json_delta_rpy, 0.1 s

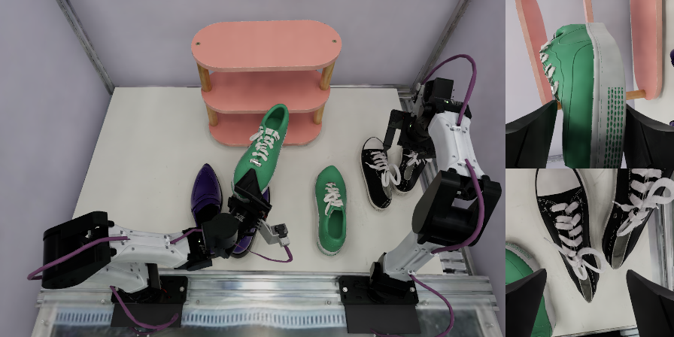R 355 -398 158, 39 -9 -92, -29 -96 -3, 87. L 229 28 214, 84 -53 -9, -2 14 -99, 62. Camera -165 7 947, 51 2 -86, 1 -100 -2

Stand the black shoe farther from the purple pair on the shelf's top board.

{"right": {"position": {"x": 0.6, "y": -2.1, "z": -1.1}, "rotation": {"roll": 0.3, "pitch": 0.3, "yaw": -1.7}, "grip": 1.00}, "left": {"position": {"x": 0.2, "y": -0.1, "z": 0.9}, "rotation": {"roll": -0.2, "pitch": -0.1, "yaw": 0.0}, "grip": 0.24}}
